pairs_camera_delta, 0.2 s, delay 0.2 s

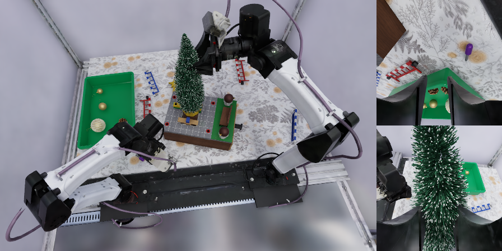R 2 -180 613, -99 15 9, -11 -94 33, 33. L -163 82 834, 15 29 95, -58 80 -15, 30. Camera 881, -2 -46 -89

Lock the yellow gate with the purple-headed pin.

R: position x=+0 y=+0 z=+0 rotation rx=+0.1 ry=+0.0 rz=+0.0 grip=-33 | L: position x=-35 y=+39 z=+19 rotation rx=-9.1 ry=-9.0 rz=+2.6 grip=+1
